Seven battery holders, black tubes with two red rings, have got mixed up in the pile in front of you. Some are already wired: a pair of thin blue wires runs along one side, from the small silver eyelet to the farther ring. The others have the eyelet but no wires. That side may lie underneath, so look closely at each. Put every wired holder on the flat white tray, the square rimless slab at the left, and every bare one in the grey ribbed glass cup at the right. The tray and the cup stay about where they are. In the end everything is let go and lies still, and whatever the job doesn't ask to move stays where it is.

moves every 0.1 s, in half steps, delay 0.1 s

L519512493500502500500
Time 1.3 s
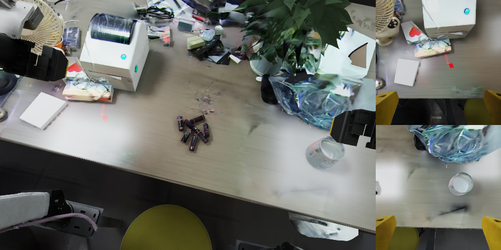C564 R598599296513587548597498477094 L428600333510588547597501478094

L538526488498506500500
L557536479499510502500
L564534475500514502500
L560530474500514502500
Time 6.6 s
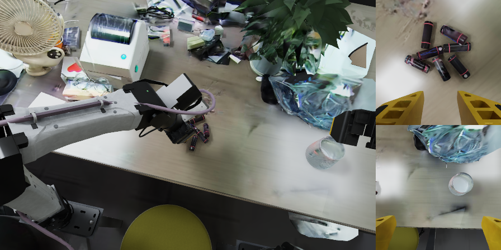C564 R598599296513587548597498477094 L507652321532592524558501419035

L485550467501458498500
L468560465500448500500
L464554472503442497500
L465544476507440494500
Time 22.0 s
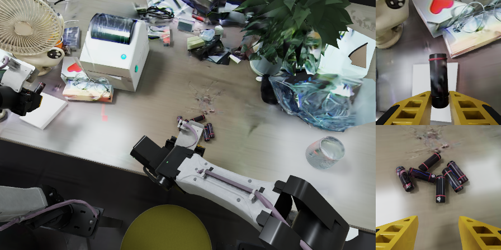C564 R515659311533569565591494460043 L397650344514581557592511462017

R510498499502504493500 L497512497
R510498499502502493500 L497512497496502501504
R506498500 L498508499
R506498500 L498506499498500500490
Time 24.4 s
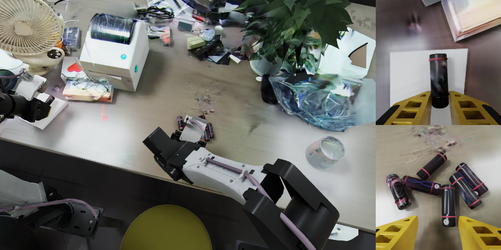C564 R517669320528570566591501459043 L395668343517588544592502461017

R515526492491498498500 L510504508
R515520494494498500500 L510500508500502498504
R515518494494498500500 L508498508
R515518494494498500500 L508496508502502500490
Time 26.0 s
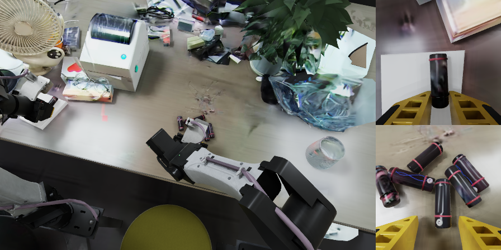C564 R519673319529572563592499460043 L396670344518589543592500460017

L499498502
L499496502500500500504
hold
L500498500500500500490
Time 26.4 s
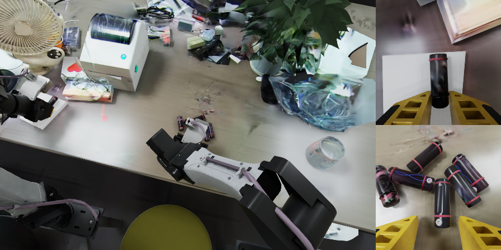C564 R519673319529572563592499460043 L396670344518589543592500460017

hold
L500500500500500500504
R500500502500500500466 L500500500500500500514
R500500502502500500466 L502500500500500500508
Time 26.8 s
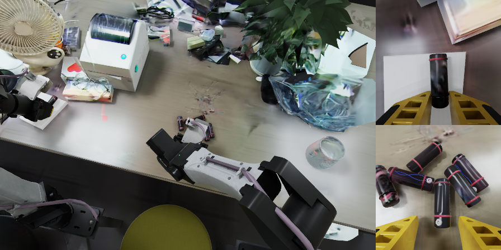C564 R519673319529572563592498460035 L396670344518589543592501460019

R500500500500500500484 L500500500
R498500500500500500492
R498500500500500500492
R498500500500500500492
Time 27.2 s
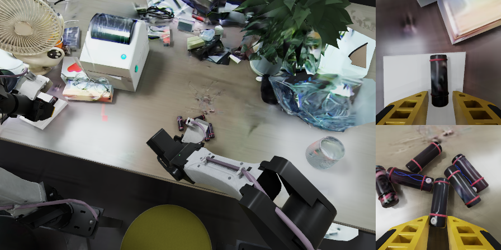C564 R519673319529572563592498460018 L396670344518589543592501460025

hold
R499486502504500501490 L500488500504500501500
R497472505507500502490 L499474502507500502500
R495452505510500506490 L499456504513500503500
R496430507515500509490 L498438507518500506500
R492406510519500512490 L496418509525500508500
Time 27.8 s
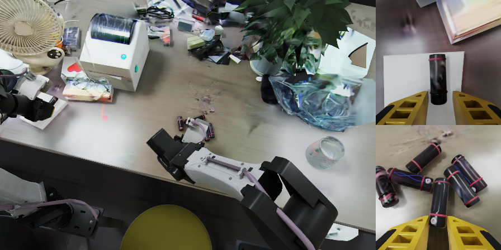C564 R519671319529572564592499460018 L396668344518588544592501460025

R494396510524500512490 L496412509527500508500
R513394501514504515490 L520410497519498503500
R533392494507508519490 L542408485511496501500
R549410490502512524490 L561426478506492500500
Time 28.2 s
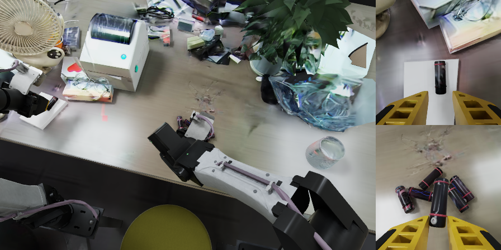C564 R520658319526569568591506459018 L398657344515585551592507461025

R556430492500516533490 L569444478504490501500
R560456485494516534490 L569468470498484500500
R541478483492510527490 L549494465493484498500
R539484482492510527490 L548508461491482498500
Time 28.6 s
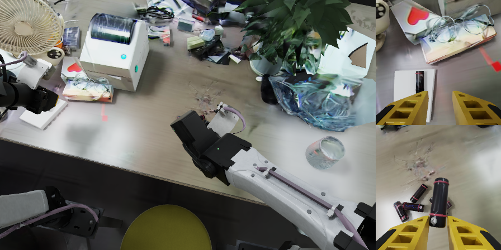C564 R530647318524571566586516452018 L409646342515583554592508461025

R544486478490512527490 L555514457489482499500
R560484476489516530490 L571512453489482499500
R539482484494510526490 L544508464494482500500
R539484484495510528490 L543510464494480500500
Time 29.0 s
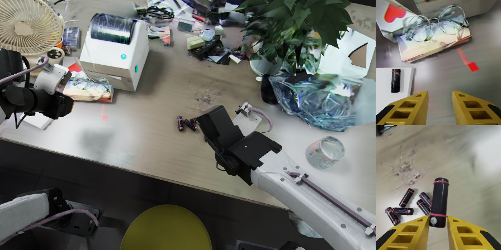C564 R542645315521578559578523442018 L422646337515585551593505464025

R547486482492510527490 L548514463492480500500
R561484478491514529490 L565514457489480499500
R537484484494510524490 L541512467492480500500
R535484485492508525490 L538512470494476501500
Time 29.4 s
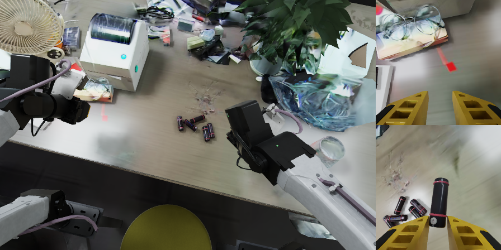C564 R552642313518582554569528434018 L434646332516586548594502467025

R542486485490510527490 L544514470494476501500
R555478488493514529490 L559512464492478502500
R532474496498506523490 L536512472494478501500
R531470498498504523490 L536508480497476503500
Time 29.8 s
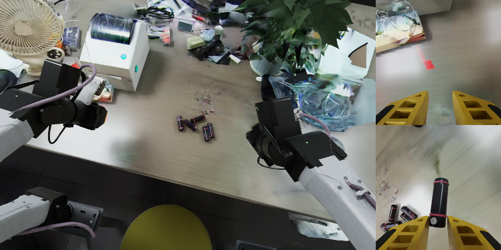C564 R562642310515587546559529425018 L445647328515588545595499469025

R539466500498506525490 L544506485497476503500
R553456505499510527490 L560504483497476503500
R532456511503504522490 L540496494500476502500
R530456513503504522490 L543490499502476500505
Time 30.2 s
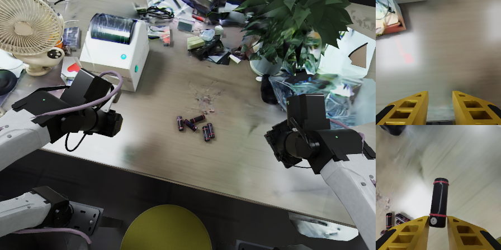C564 R573642307511592538547529416018 L457649323513591540597498475025

R538460511500506523490 L551492497502476500505
R555460513498512523490 L569494495502478500500
R535468518501506518490 L547494498502478501500
R535470518501504518490 L546492501502478501500
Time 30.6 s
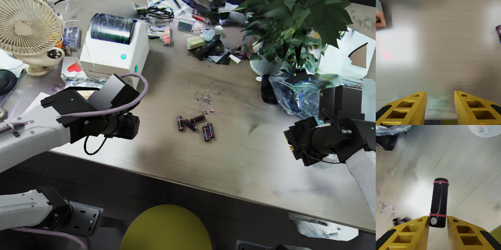C564 R583638305506594532535529411018 L468649320511592538598497480029

R545470515499506519490 L554492501502478500500
R560466518497512519490 L572494498502480500500
R542470518500506516490 L549496500504482499500
R543472522502506516490 L550494502504480499500
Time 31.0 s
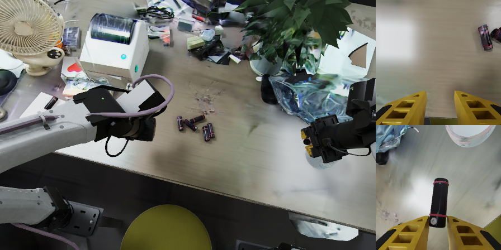C564 R593636305501597526524525406018 L480649318509593536599496486029

R549470521498508517490 L556492500504480499500
R564468523496514517490 L574494500502480500500
R547474523501508512490 L552498501502484501500
R549478523501510512490 L552498503504482499500
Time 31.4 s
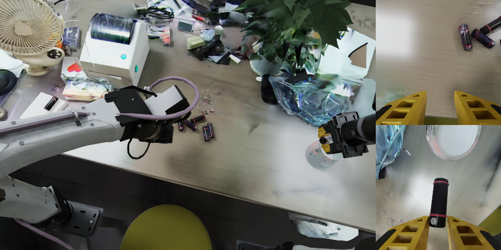C564 R603633305495598519513519403018 L491649316507594534600495491029

R553478522497512513490 L558496502504482501500
R570482523496516516490 L577496501504482499500
R553486524501510510490 L554500503504486499500
R543506522500508508490 L553500505502484500500
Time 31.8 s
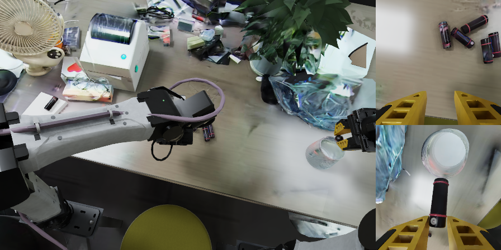C564 R613632306491599513502514401018 L503650314506595532600495497029

R536522520500508508490 L559498504502484501500
R544538520499512511490 L581500502502484500500
R533530516499510511490 L558504502502488501500
R519510518503506505490 L557508504502486500500
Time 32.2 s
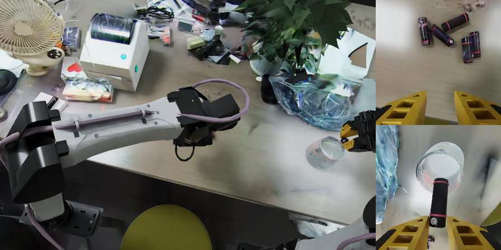C564 R620638306487599508495508400018 L515650313504595530600494503029

R505492521509502502490 L561510505502486500500
R501486520511500501490 L573514502502486500500
R501486520511500501490 L558516500502488500500
R501486518509500502490 L540524504502490500500
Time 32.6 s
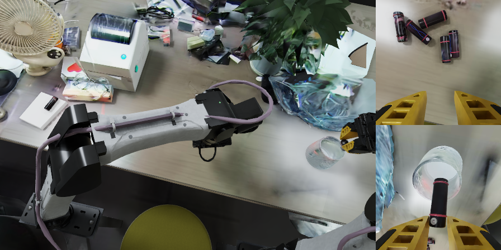C564 R621640306486599507494506400018 L526651312504596529599494508029

R503486518508500500490 L529526507502490501500
R502490516506500500490 L523528509500492502500
R500498508 L518530506500494502500
R500500506 L514526505
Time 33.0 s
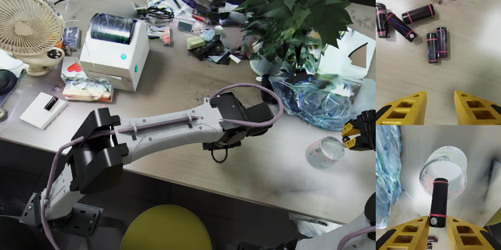C564 R621638308486598510494510401018 L532655313503596528599493512029

R499502502 L512520505
L511518503
L513518503502496501500
L513520503
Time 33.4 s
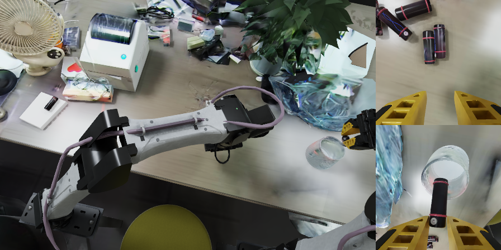C564 R621638308486598511494510401018 L533658313502596528599494513029

L512520505
L505514505
L501510506
L501506504
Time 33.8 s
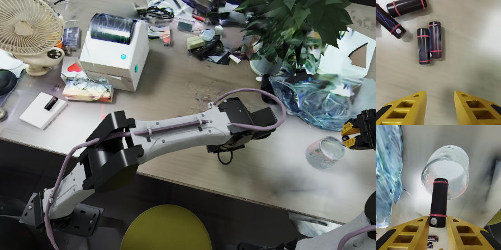C564 R621638308486598511494510401018 L535660312502596527599494515029

L499506504
L499504504
L499506504
L499506504
L499504504
L499504504
L499500504
L501498504
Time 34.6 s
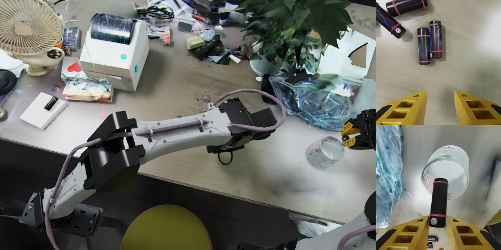C564 R621638308486598511494510401018 L535661312501596527599494515029

hold
hold
hold
hold
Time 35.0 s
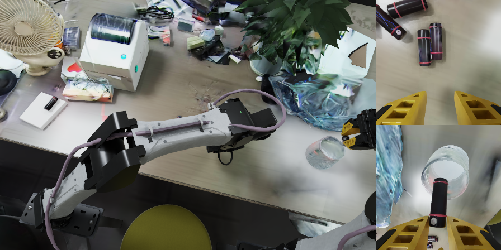C564 R621638308486598511494510401018 L535661313501596529599494515029

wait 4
R500504500 L500524506497494503500
R500504498 L499548513496490507500
R498506499 L497558511494490510500
R497508497 L490552509494494510500
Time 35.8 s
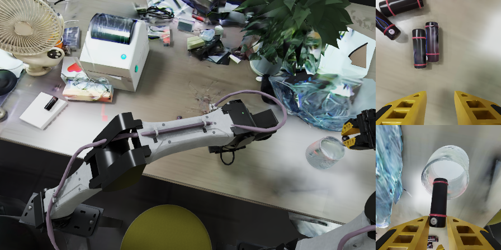C564 R621638308486598511494510401018 L537665313500596528599496517029

R497512495 L491534506495496505500
R494514493499500502490 L493524506
R492514492 L493524506497498503500
R492514492 L491530504495498505500
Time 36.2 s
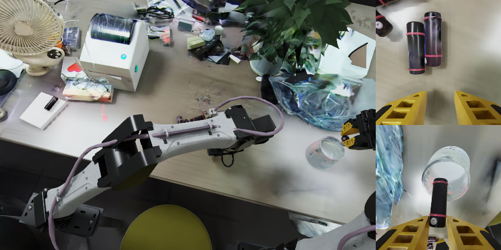C564 R621638308486598511494510401018 L537670313496596527598499518029

R491516490496500501490 L488526503495498505500
R491516488 L490516502
R491514490496500501490 L493506504
R491514490 L493504504
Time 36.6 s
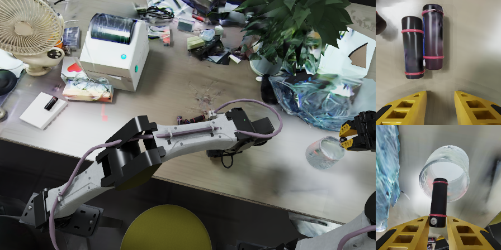C564 R621640308485598510494509401018 L536673313494596526598501518029

R491514490 L493504504
R490514486496502501490 L493504504
R490512486 L489504513
R491510488 L488504524
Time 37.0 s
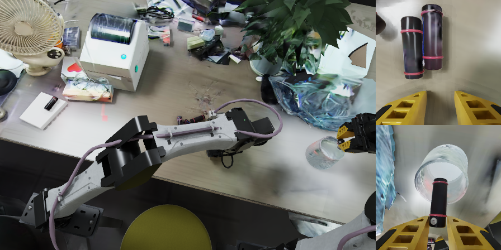C564 R621642307484598509493508401018 L536673313494596526598501518029

R496528493495500503490 L485504531
R499540496491500504490 L487502530
R500540498491500504490 L493502520
R500548498491500506490 L496502517
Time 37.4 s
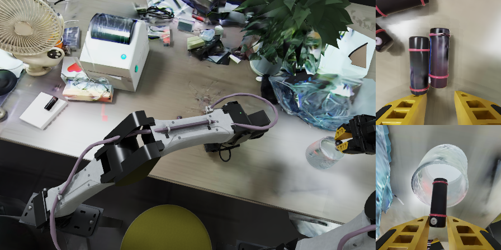C564 R620644307483598508493507401018 L535673317494596526598501521029

R500544498491500504490 L498502517
R497542497491498504490 L499502519
R497540495491498504490 L501500518
R497536495493498504490 L501498518
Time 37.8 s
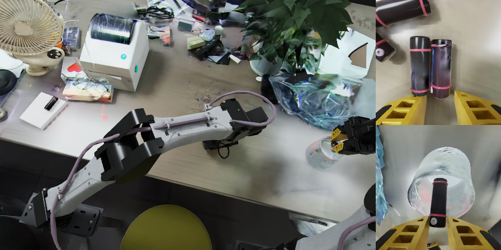C564 R621650308481598505492503400018 L534674320493596525598501520029

R497532495493500504490 L500500516
R496534493493500504490 L500500516
R496534493493500504490 L500500516
R494532493493498504490 L500498516
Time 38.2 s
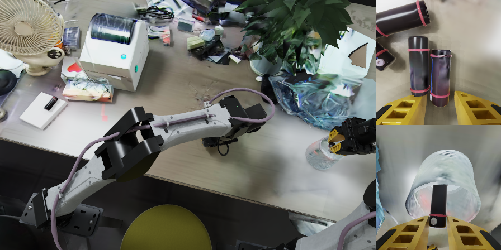C564 R622653309480598503492502400018 L533674322494596526598501520029

R494528491493498504490 L499498513
R494524491493498504490 L500500508
R494518491 L500500506
R494514491 L501500504
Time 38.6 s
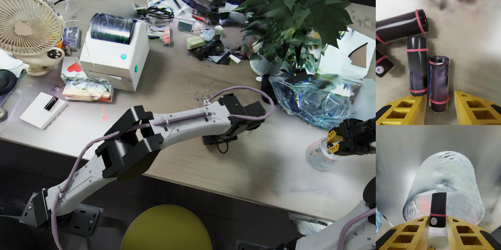C564 R622655309479598502492500400018 L533674323494596526598501520029

R494512491
R494512491 L499498504
R494512491
R497510495
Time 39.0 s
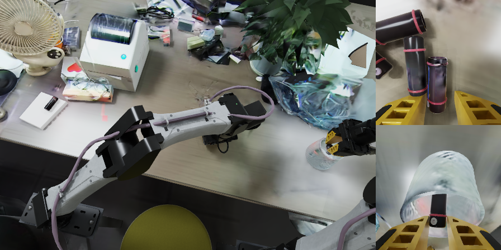C564 R621656308478598501492499400018 L534674324495597525598500519029

R499506496
R500504498
hold
hold
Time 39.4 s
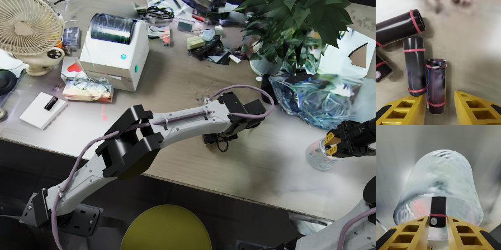C564 R621657308477597500492498400018 L534674324495597525598500519029

hold
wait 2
R500500500500500500514 L500500500500498500480
R500500500500500500508 L500500500500498500480
L502502500500498500491
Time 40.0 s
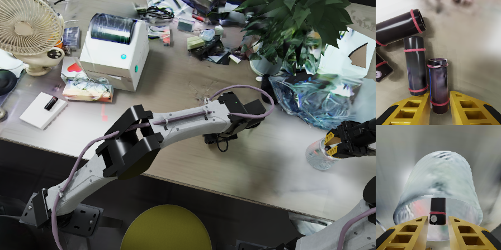C564 R621657308478597500492498400024 L534674324495597525598501518018

L500502500500498500493
L500502500500498500493
L500502500500500500493
hold
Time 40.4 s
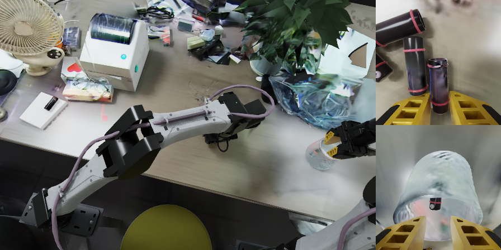C564 R621657308478597500492498400026 L534674324495597525598501518017

R500488502505500497500 L502488500501500498490
R501474504509500494500 L502476501503500495490
R501454504513500493500 L504454501504500493504
R504432507518500489500 L504434501508500490500
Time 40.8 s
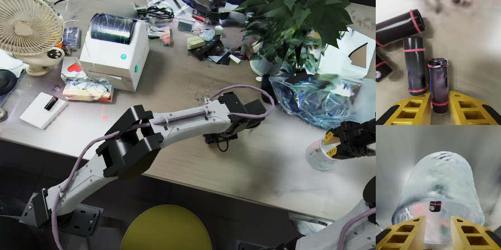C564 R621657308478597500492498400026 L534674324495597525598501518017

R504410509525500483500 L509406504510500483490
R504396509530500482500 L512378505513500478490
R479396505529492484500 L489360505513502480490
R455404501526484489500 L467356506512504482504
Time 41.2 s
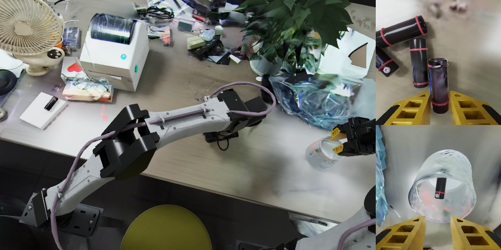C564 R621650308483598506493505400026 L534670324496597526598499519017

R434430498523476492500 L436382506510506489500
R425452496521472495500 L413418508508510498490
R425466496521470495500 L404444506507514502490
R446470499518478497500 L435460504506512500490
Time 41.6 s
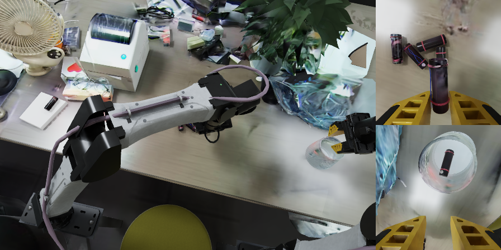C564 R613641307488598515505515401026 L524654325501596529598493518017

R446472499517478496500 L436462502506514500490
R442476498519476495500 L428464502506516499490
R429476495521472495500 L409462500506516500490
R446472497519480495500 L435460502508514498490
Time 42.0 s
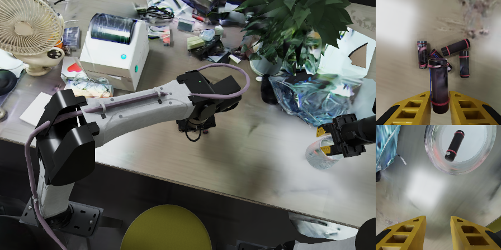C564 R604641307488598519518520404026 L513653325500596529599496514017

R446474499519478495500 L436462500507516496490
R442480500519476495500 L430472499506516499490
R429484497519472495500 L409474498504516501490
R448480497517480496500 L435472502506514499490
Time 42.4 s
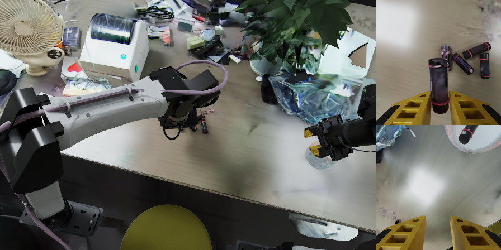C564 R595641307489597524531526409026 L501651326500595530600497509017

R448480499517480496500 L436472500506516499490
R442482500519478493500 L430476499506518499490
R430486499521472493500 L413480498504518501490
R450484498517480494500 L436478500506516499490
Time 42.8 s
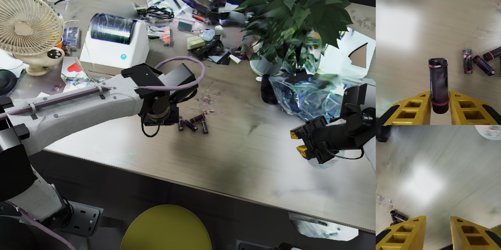C564 R586641307489595529543531415026 L489649327501595531600498505017

R454486497515482492500 L440478499506518499490
R451488500516480490500 L432482499504520501490
R438490499518476489500 L413482499505520503490
R458486498515482492500 L438482499506516500490
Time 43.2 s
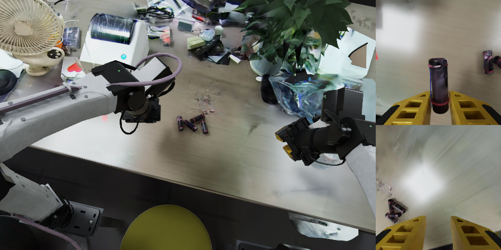C564 R576642307488593534555534424026 L478648329501595531600499501017

R460488498514484490500 L440482499506518500490
R453492502517480487500 L434486498504520501490
R440492501519476487500 L416488501504520501504
R460488498514484490500 L442486498506518499490
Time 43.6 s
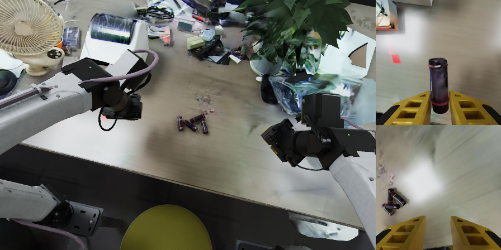C564 R568644307488592538566536434026 L466646330501595532600500497017

R463488499514486490505 L444486498506520500493
R456490505517482487505 L437490497504522501493
R443494504519478487500 L419490500505522503493
R463490501516486490500 L444488498506520500490
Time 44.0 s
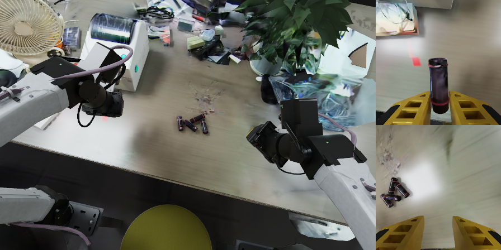C564 R559645308488590542575536444030 L454645332501595532600501494017

R465490501515486488500 L446490499506522500490
R458488507517484487500 L440492501504522501490
R444490506519478485500 L424492503505522503490
R464490505514486488500 L448490499505522503490
